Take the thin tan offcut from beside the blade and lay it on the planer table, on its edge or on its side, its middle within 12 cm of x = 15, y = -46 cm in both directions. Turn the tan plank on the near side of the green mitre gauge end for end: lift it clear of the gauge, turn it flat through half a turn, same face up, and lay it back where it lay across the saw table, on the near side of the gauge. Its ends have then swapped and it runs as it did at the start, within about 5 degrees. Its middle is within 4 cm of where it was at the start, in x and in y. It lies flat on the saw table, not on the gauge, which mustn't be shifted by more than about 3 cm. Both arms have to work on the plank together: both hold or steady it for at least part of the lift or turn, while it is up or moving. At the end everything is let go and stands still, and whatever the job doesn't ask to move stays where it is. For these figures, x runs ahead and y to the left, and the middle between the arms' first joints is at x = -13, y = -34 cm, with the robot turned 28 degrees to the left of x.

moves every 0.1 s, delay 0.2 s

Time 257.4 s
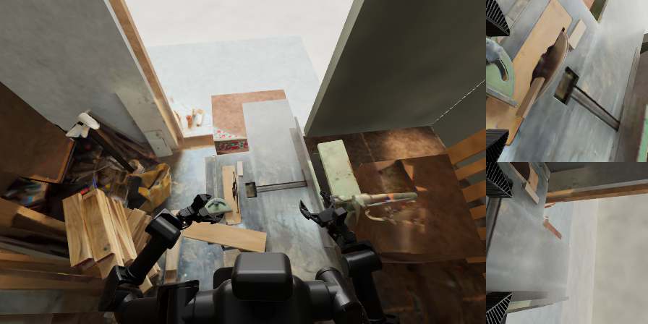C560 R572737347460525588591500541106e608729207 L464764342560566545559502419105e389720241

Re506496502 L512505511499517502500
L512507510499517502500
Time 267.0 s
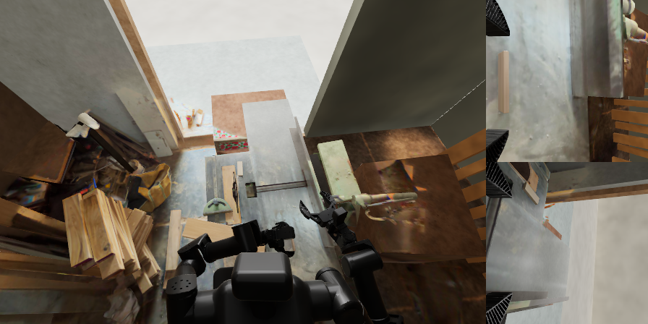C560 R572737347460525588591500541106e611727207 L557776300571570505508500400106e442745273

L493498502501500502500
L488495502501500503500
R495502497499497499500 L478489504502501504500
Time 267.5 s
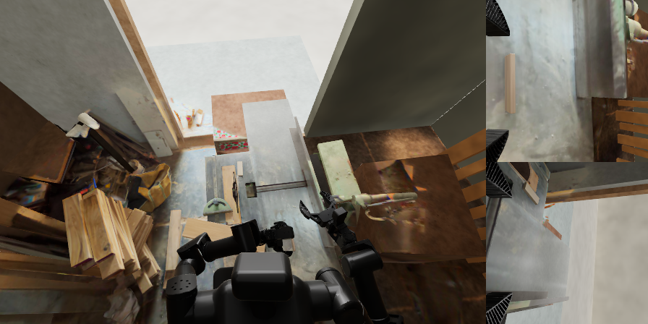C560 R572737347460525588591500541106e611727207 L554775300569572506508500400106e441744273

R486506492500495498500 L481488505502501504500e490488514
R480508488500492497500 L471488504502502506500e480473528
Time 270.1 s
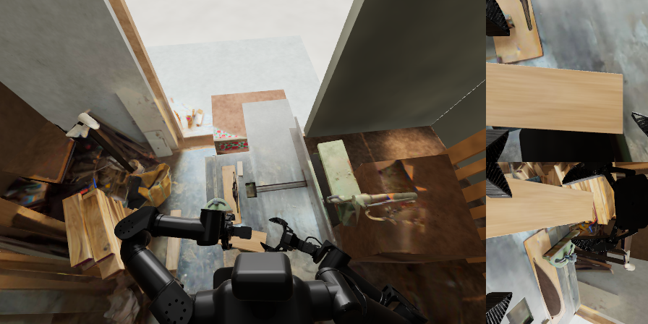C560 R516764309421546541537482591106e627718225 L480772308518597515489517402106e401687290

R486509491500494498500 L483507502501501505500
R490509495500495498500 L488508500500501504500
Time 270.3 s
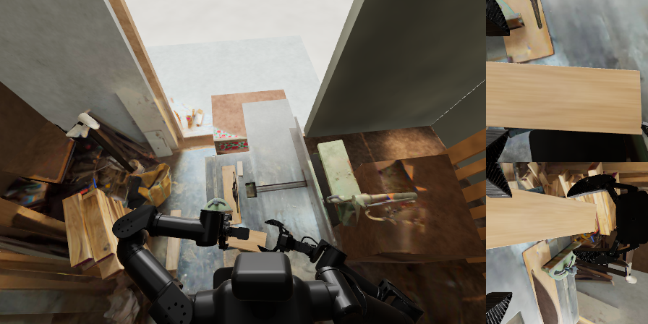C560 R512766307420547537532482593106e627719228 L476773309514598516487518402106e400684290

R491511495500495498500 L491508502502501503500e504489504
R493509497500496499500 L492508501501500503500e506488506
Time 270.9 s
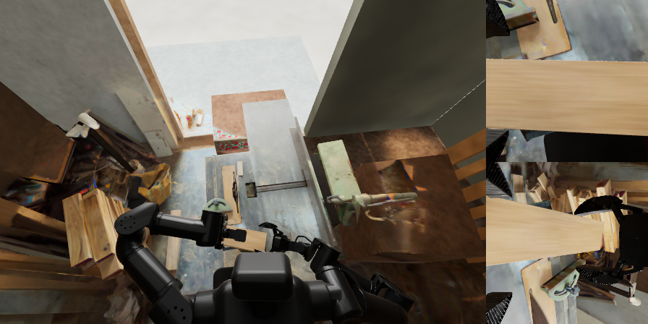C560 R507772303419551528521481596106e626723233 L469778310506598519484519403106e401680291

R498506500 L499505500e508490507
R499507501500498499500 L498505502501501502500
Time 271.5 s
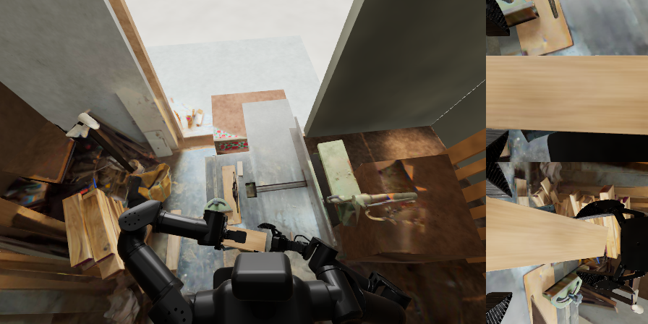C560 R506776302418552525517481597106e625725235 L468781310504598519483520403106e403678293

hold
hold
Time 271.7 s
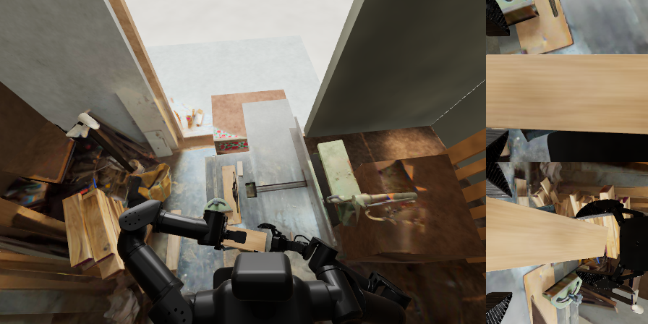C560 R506776302418552525517481597106e625725235 L468781310504598519483519403106e404677293

hold
hold
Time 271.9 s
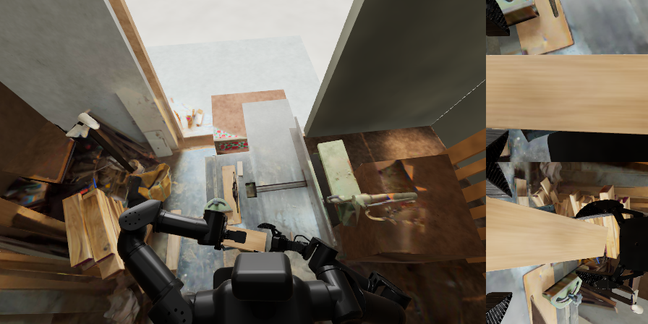C560 R506776302418552525517481597106e625725235 L468781310504598519483519403106e404677293

hold
R501502496 L502502497
R503504492 L504505493
R504509491 L505508492
R504510493500501499500 L504509493499501501500e510500507
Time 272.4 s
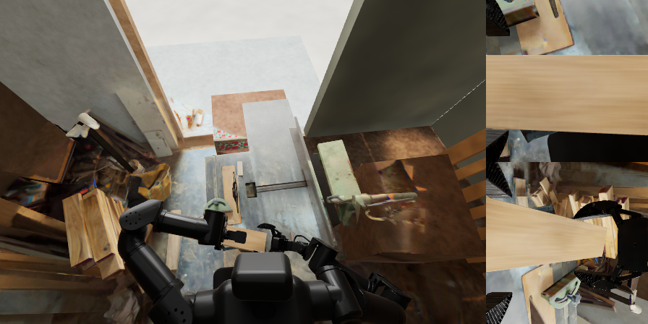C560 R506776302418551525517481597106e625725234 L468781310504598520483520404106e404678293

R503512495 L502510495e509496507
R501512497 L500510499
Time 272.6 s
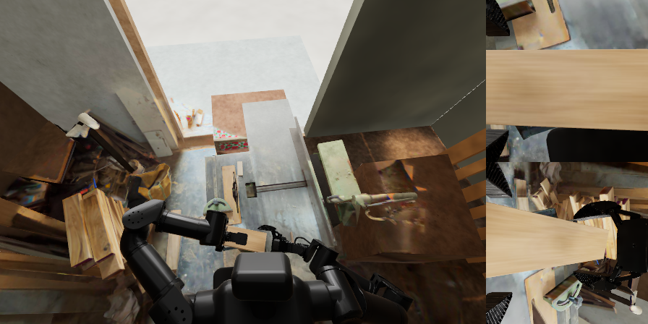C560 R506777300418552525517480597106e625724233 L470783308504598519483520403106e405679294

R502511501 L499509502
R501508504 L501509503
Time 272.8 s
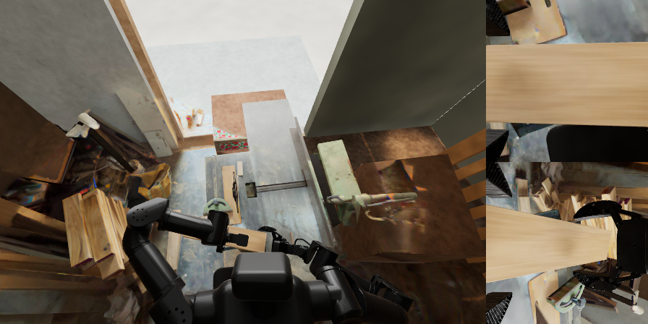C560 R507779299418552525518480596106e625724233 L470785307503598519482519404106e407678296

R501506505498500500500 L501507503498500500500
R501506505497500501500 L501506503497500500500
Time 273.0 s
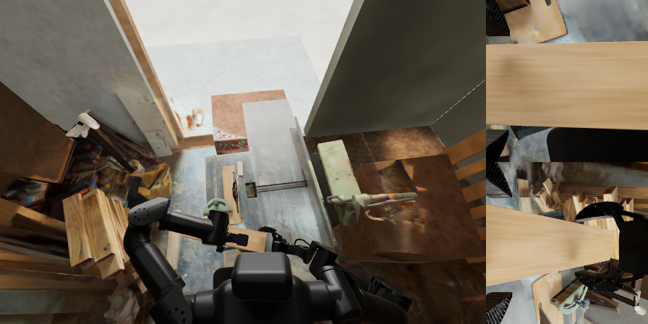C560 R507782300418552525518481596106e625724233 L470787308503598519482519404106e408679296

R501509505494501502500 L499507503494500501500
R501511503490501502500 L499509500490500502500e511490507
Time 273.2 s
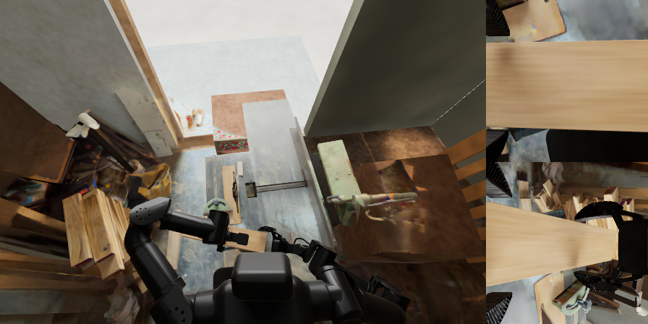C560 R507783300418552524517482597106e624725233 L470788309503598517482517403106e408679297

R502511503489501501500 L499508501490500503500e512491507
R502511504490500502500 L498507502491500503500
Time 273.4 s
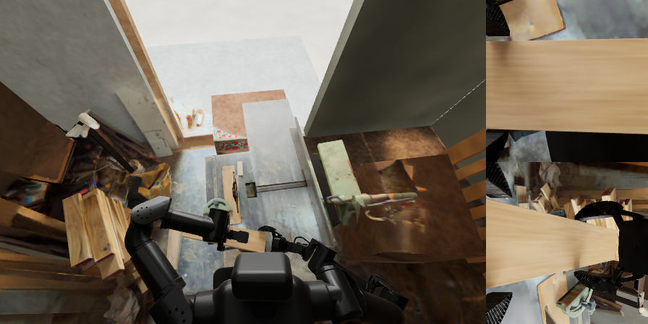C560 R507785300417552521518489598106e623727234 L471790308503599511482511402106e410678297

R501508501495500501500 L498506499495500501500
R500505499 L498505498
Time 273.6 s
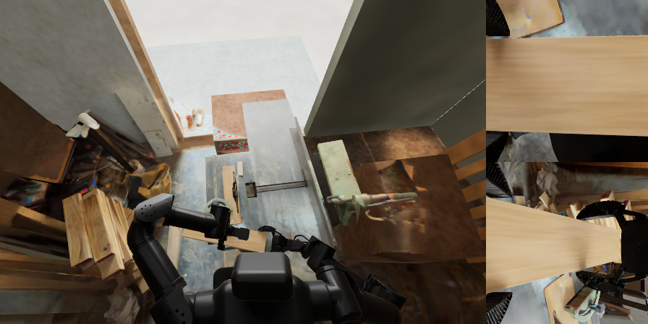C560 R507787300417553517518497598106e622728235 L470791308501600503481503402106e412676299

R499502497500501500460 L499502497499500500460
R499500498499500500460 L500501497499500500460
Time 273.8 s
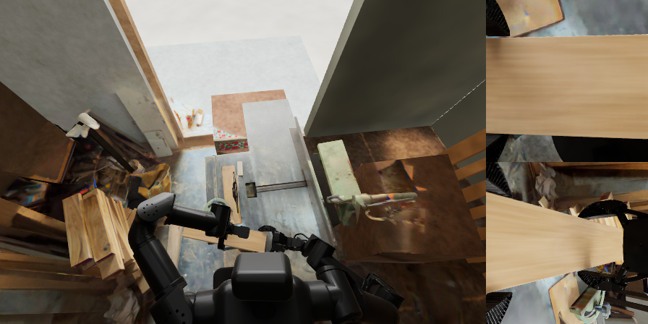C560 R507789301417553516518499598106e621729235 L470792308500600501481501402106e413676299

R500499499500500500460 L500500499500500500460
R500499499500500500460 L500500500500500500460
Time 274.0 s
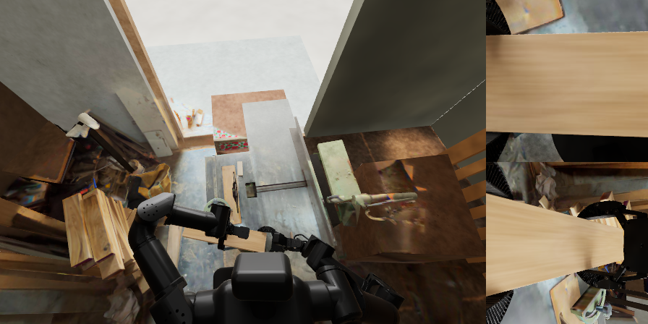C560 R507789300417553516518500598100e621729235 L470793307500600500482500402100e413676299

R500499499500500500460 L500500500500500500460
R500499499500500500460 L500499500500500500460
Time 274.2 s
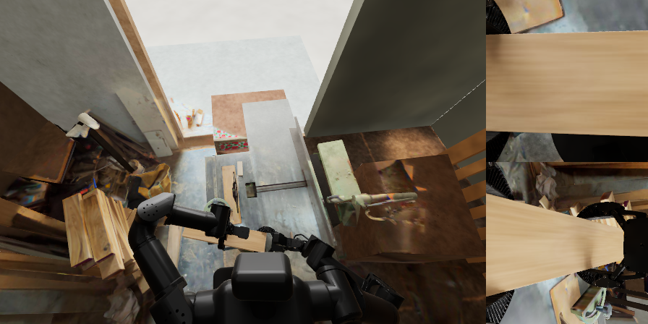C560 R507789300417553516518499598098e621729235 L470793307500600500482500402098e413676299

R500494499 L500495500
R500489499 L500490500
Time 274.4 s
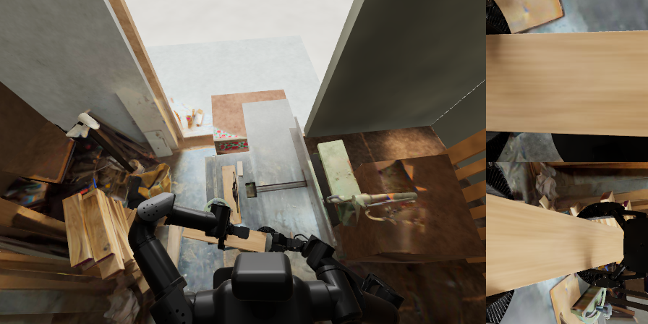C560 R507789300417553516518499598098e621729235 L470793307500600500482500402098e413676299

R499479501 L499480502
R499472502 L500472503
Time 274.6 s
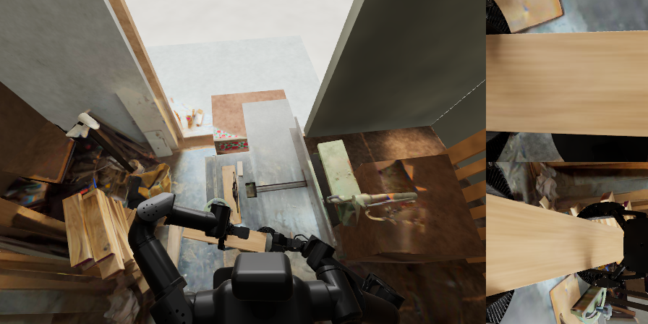C560 R507788300417554516518500598098e622729235 L470792307500600499482499402098e412676299

R499469500501502501490 L500469504501502500490
R499469497501504501490 L500469503501504500490
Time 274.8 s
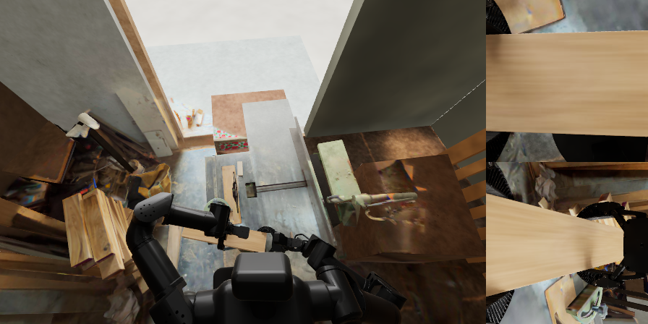C560 R507784300417554515518500598098e623728235 L470788306500600499482499402098e412673298

R498474492501507500490 L500474502501507500490
R497479488501510500490 L501480503501510500490e495483493
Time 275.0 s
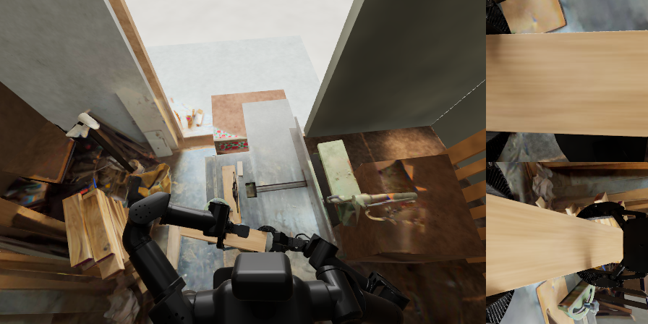C560 R507778299417553517520501598098e624726234 L470782307500600499480499402098e411669297

R495484484500512500490 L500485501501512500490e496485493
R493488484500511501490 L499488499500511500490
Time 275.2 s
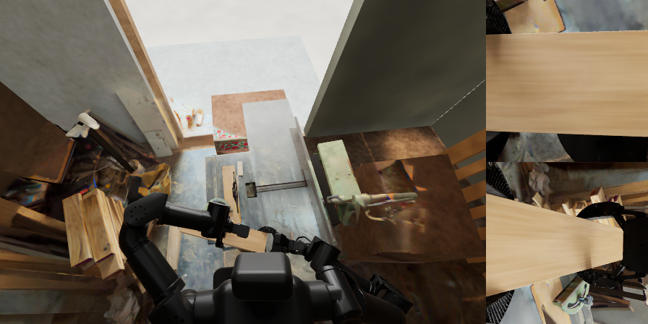C560 R507773298418553522526500596098e624724231 L470777307500600500474500403098e410665296

R494491487500509501490 L499491499500509500490
R495493489500507500490 L499493499500507500490
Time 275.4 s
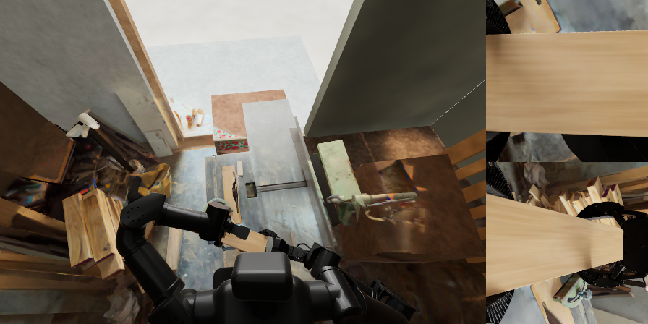C560 R506771295421553529534499594098e624723226 L470774308500600500466500406098e409662295

R495493491500506500490 L499494500500506500490
R496494493500505501490 L500494500500505500490
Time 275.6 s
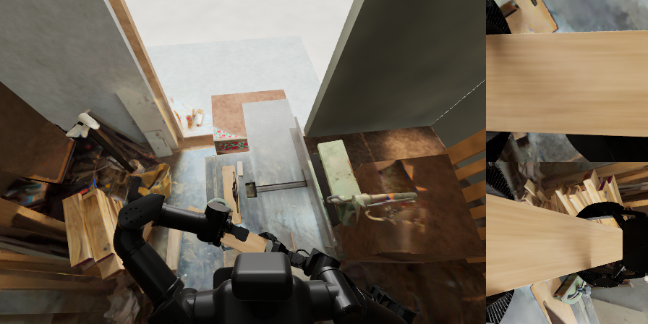C560 R505769292423553534540500592098e623723223 L470773307500600500460500408098e409659294

R496495494500504501490 L500495500500504500490
R497495495500504500490 L500495501500504500490
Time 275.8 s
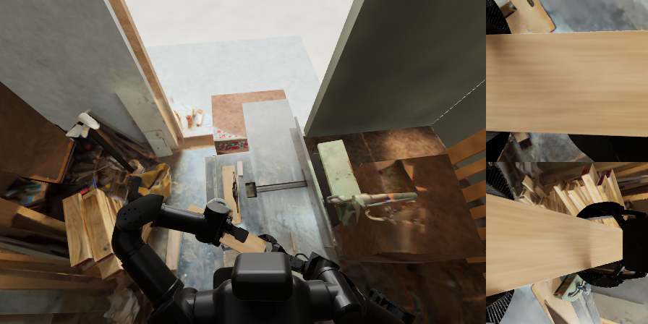C560 R504768291424553537544500590098e622723220 L470772307500600500456500410098e409658293

R497495495500504500490 L500495501500504500490
R496495495500504500490 L500495501501504500490
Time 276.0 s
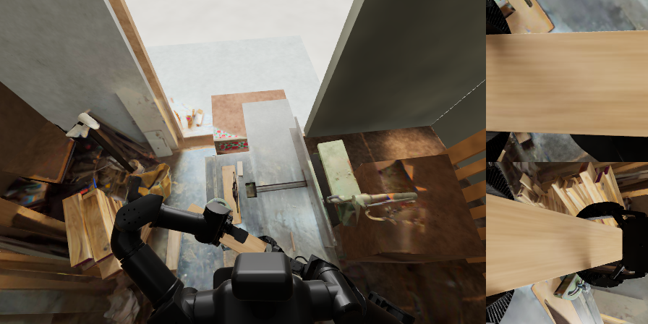C560 R504767290425553540547500588098e621723219 L470771307500600500454500411098e409656292

R497496496 L499496500
R498498498 L500497500
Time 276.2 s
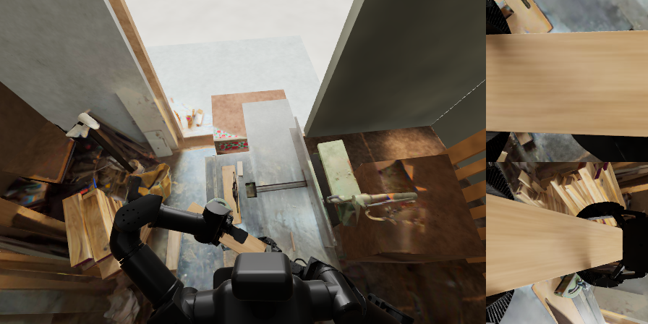C560 R503767289426553541549500587098e621723217 L470771307500600500451500413098e409656292

L501498502
L501498502
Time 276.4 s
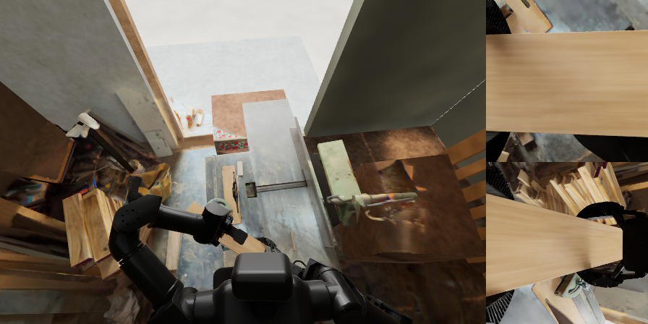C560 R503766288427553543550500587098e620723216 L470770307500600500450500413098e409655292

L501498502
L501498502
L501498502
L501498502
L501499502
L501499502
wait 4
R500500500500501500514
R500500500500501500508
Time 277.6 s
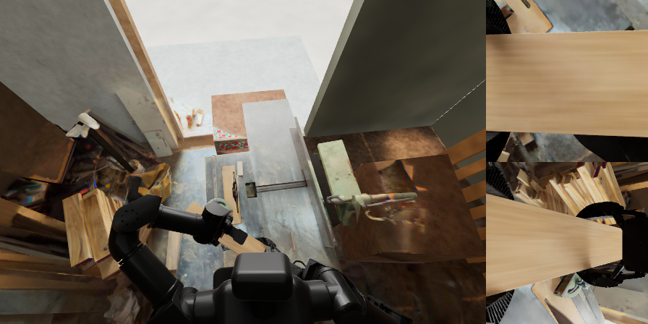C560 R502766288427553543550500586098e620723216 L470770307500600500450500413098e409655291

R500500499500500501507
hold
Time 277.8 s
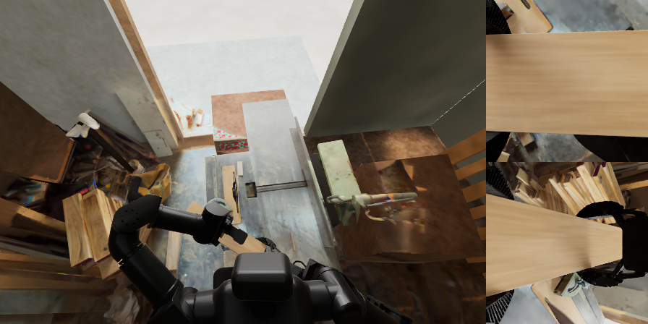C560 R502766288427553544551500586099e620723216 L470770307500600500450500414098e408655291

R502503498
R501503498
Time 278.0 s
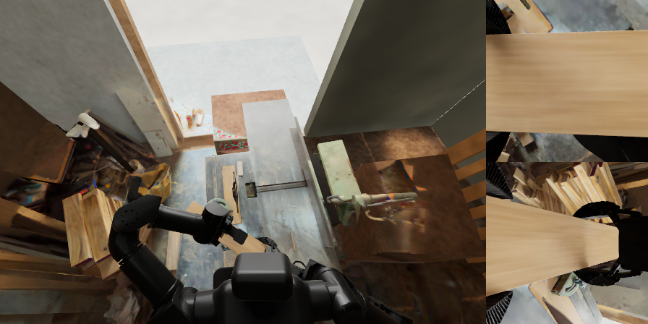C560 R502765288427552544551500586104e620723216 L470770307500600500450500414098e408655291

R500502498
R500502498
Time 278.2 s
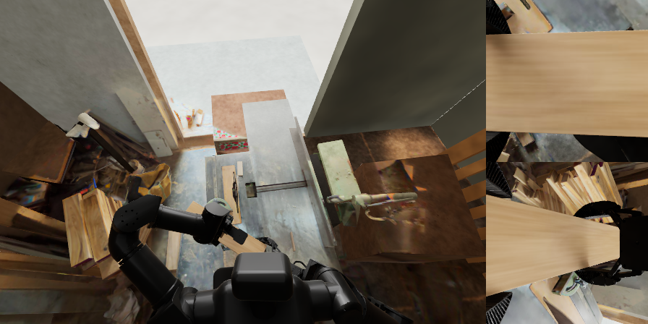C560 R502765288427552544551500586105e620723216 L470770307500600500450500414098e408655291

R500496499500499501500
R501489499501499502500
R501476500503499504500 L500500499499502500490
R502468501504499507500 L500500499499504500490
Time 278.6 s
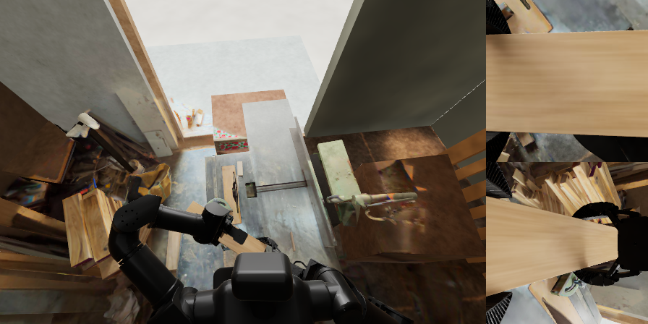C560 R502764288426551544551500586105e621722215 L470770307500600500450500414098e408655291

R502479501503500505500
R506489507502499501500 L498501500500507501490
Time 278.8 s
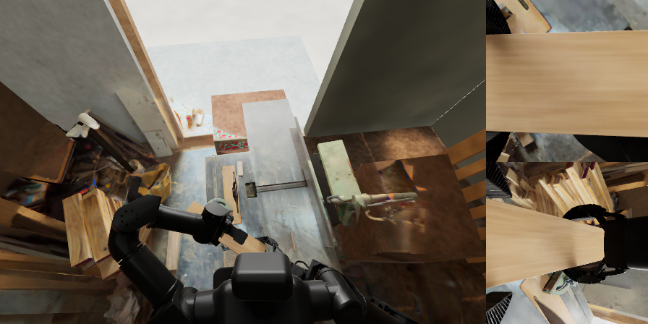C560 R502758289424546545551500586105e622719215 L470770307501600500448500415098e408654291

R509485515502497502500 L499501500500514501490
R514488526501496500500 L498501499500520501490
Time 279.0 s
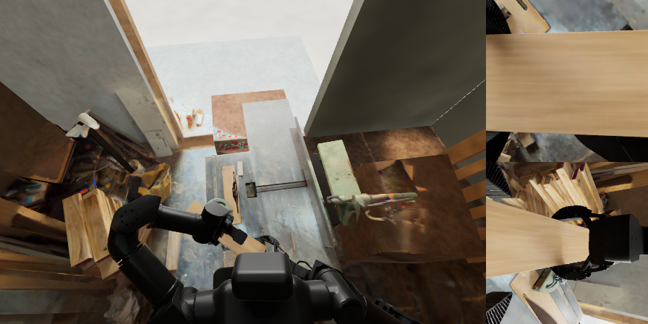C560 R503754289422543546551501586105e624716214 L470770307501600500445500416098e409654291

R518496533501497498500e503510520 L497501499500524501490
R513497527503499498500e505505518 L496501499500515501490
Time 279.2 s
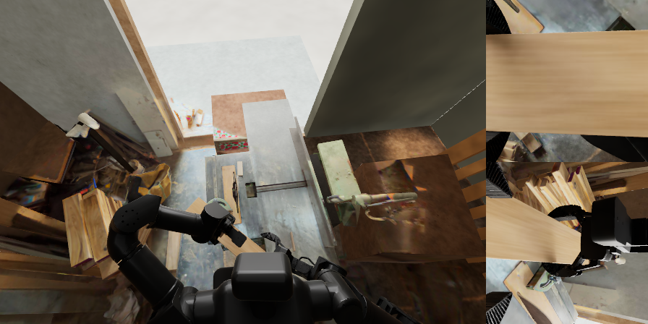C560 R504751292420542543548502588105e624716215 L471770308501600500435500424098e409652290

R513500525502498497500 L496501500500519501490
R514499528499496498500 L498501500500531500490
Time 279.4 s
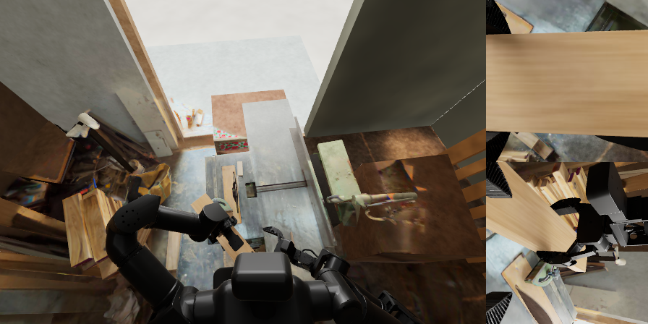C560 R507749298419542542547501588105e625718218 L471770307500600500424500435098e409650289

R513499526 L496501499499521501490e499497497
R513498527502499498500 L494501500500521502490e500499499
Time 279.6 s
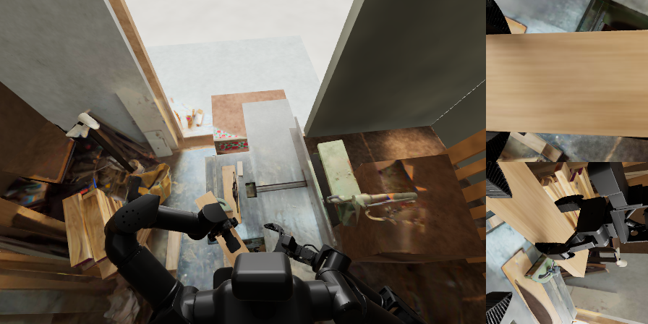C560 R509749302419543539544502590105e625719222 L471770307501600500413501450098e410648289

R514499528500496498500e508500529 L499501500500532500490
R513499525e509496525 L498501498499521501490
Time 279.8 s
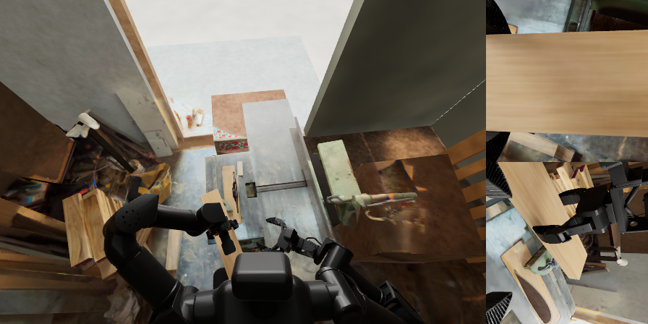C560 R511749307419543539543501590105e625721226 L470770308500600500406500465098e410647288

R514499526501498498500 L496501501500521501490
R514499528499497498500 L498501501500532500490
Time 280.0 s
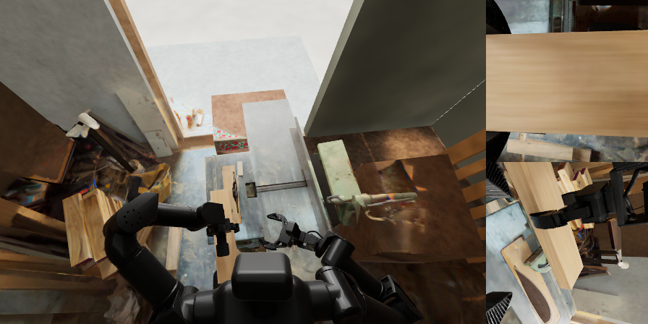C560 R513749312418544537541501591105e626721231 L471770307501600500401501485098e411647289

R513499525 L497501500499521501490
R512498523501498498500 L498500502500521501490
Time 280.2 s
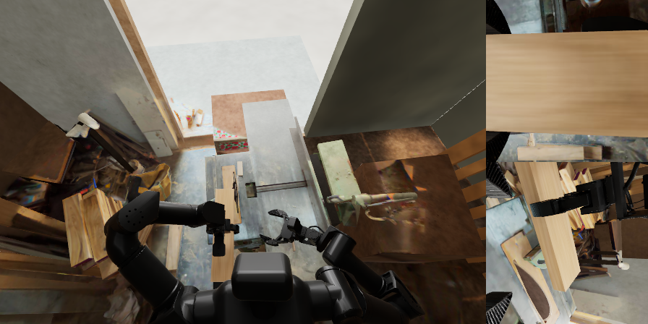C560 R515748316417545534539501592105e627721235 L470770307501600500400501505098e412646289

R513499525499496499500 L500500500500533500490
R513499525 L499500499500538501490e511502508
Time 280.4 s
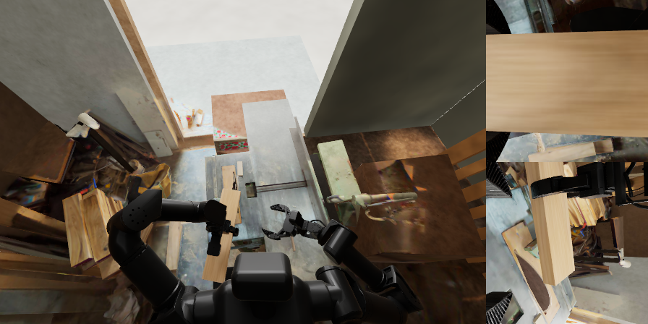C560 R517748321418546534538500592105e628721239 L470770307500600500402500521098e414645290

R509499518500499499500 L499501500500538501490e509504508
R504500508e503495510 L501501499500537500490
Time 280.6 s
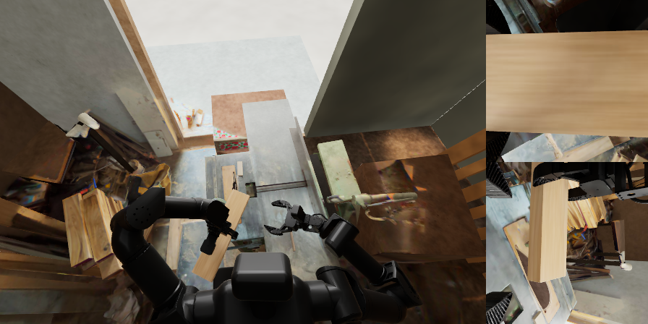C560 R520748326417546532536500593105e628721243 L470770307500600500411500546098e417644292

R502501503 L502501498500537500490
R501502500 L501501498499538500490
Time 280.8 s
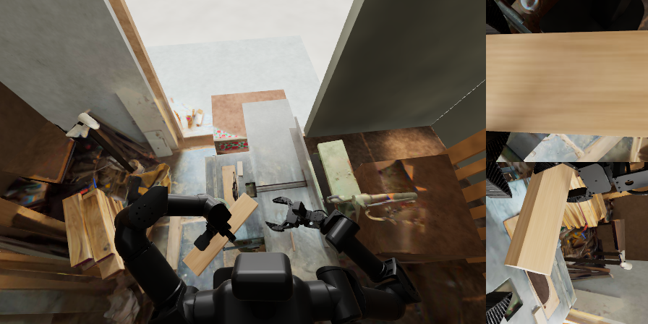C560 R521747329417546531535500594105e629720245 L470770308500600500428500569098e418645293

R501502500 L501501496499538501490
R501501501 L501501497500535501490
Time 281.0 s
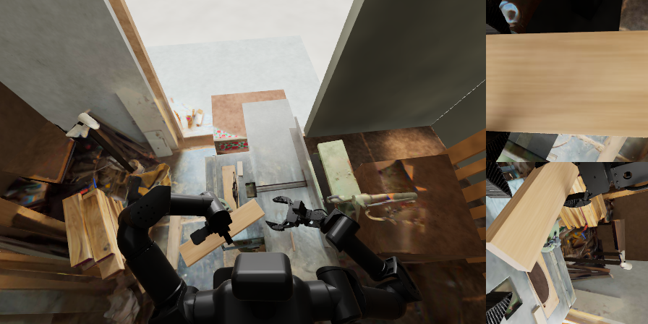C560 R521747329417546531535500594105e629720246 L470770308500600501450500587098e420645294

R502501501 L502501496499532500490
L500501496499526500490e494505500
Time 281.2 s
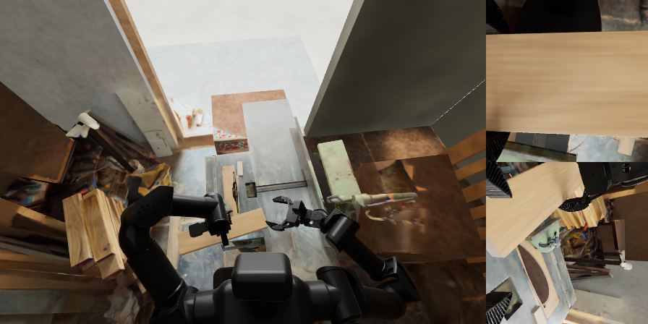C560 R521747329417546531535500594105e629720246 L469770308500600501470499595098e421646295

L499501496499521500490e494504499
L500501495499515500490
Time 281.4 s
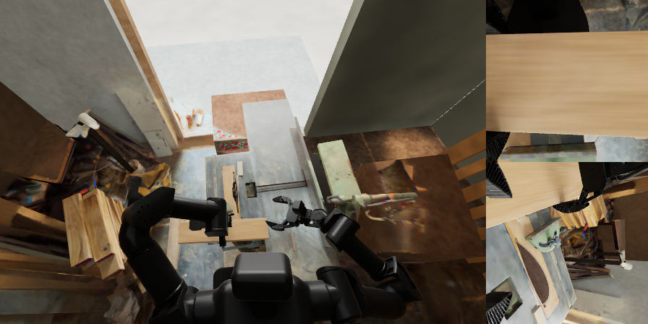C560 R521747330417546531535500594105e629719246 L470770308500600501498499600098e420646295

L500501496499510500490
L498510499500504500490
